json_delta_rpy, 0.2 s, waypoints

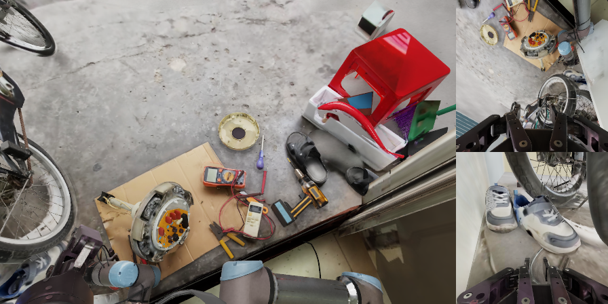R 464 599 32, 23 78 -58, 97 -23 7, 26. L 393 270 719, 62 26 -74, -64 72 -27, 57. Camera 302 50 1138, 41 -11 -91, -26 -97 0

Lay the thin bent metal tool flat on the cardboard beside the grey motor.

{"right": {"position": {"x": 14.3, "y": -9.3, "z": 14.1}, "rotation": {"roll": 1.1, "pitch": -3.0, "yaw": -4.8}, "grip": 0.00}, "left": {"position": {"x": 0.0, "y": 0.1, "z": 0.0}}}
